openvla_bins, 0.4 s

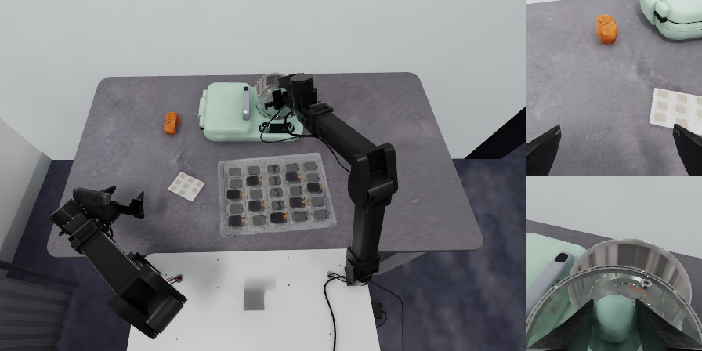R 62 -276 959, -32 -50 80, 94 -30 18, 32. L -400 50 855, 16 -53 83, 98 18 -7, 88. Camera 916, 2 -48 -88

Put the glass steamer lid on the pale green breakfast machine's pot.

132 125 129 128 129 130 0 128 128 128 128 128 128 255
